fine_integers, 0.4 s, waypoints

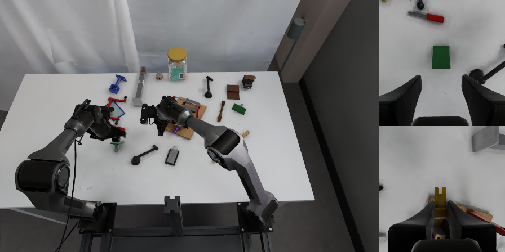R 387 79 90, 32 23 -92, 95 -8 31, 17. L 283 272 115, 10 -2 -100, -15 -99 0, 59. Camera -142 -38 951, 50 -1 -87, -1 -100 1
38722,7885,9042,21817,20876,6197,1706,28270,27155,11509,31191,-2397,1510,5934

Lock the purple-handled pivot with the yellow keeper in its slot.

37326,4796,10251,17735,22425,4000,0,28792,27196,10404,31206,-2260,1430,5952
